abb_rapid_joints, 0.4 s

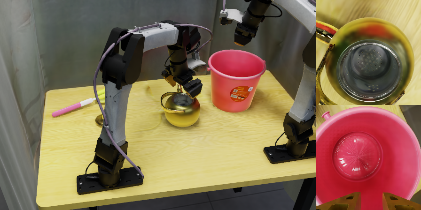R joints 22 89 105 -84 1 -38, 301 -193 280, 35 14 -93, 82 -52 23, 17. L joints -48 104 91 -66 4 15, 247 19 138, 8 -18 -98, -89 -45 1, 92. Camera -731 306 852, 78 -16 -61, -20 -98 0
T_ROB_R: MoveAbsJ [21.7,88.7,104.7,-84.1,0.6,-38.1], vmax, fine, tool0;
T_ROB_R: g_MoveTo 17.2;
T_ROB_L: MoveAbsJ [-48.4,104.0,90.9,-66.1,3.7,14.5], vmax, fine, tool0;
T_ROB_L: g_MoveTo 92.3;

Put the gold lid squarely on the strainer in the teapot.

T_ROB_R: g_MoveTo 18.1;
T_ROB_L: MoveAbsJ [-40.8,97.3,86.9,-69.8,3.8,15.9], vmax, fine, tool0;
T_ROB_L: g_MoveTo 92.7;
